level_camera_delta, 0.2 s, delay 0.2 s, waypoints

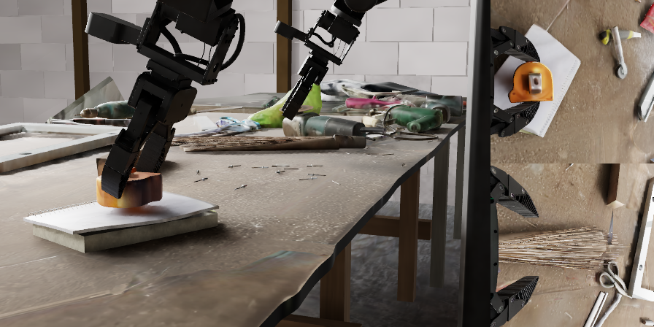R 90 170 1729, -50 86 2, 4 0 100, 105. L -157 182 959, -40 91 12, 30 0 96, 75. Camera 243, 0 16 99, 100 0 0

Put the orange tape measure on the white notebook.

R500500500500500501500 L500506500500500500474
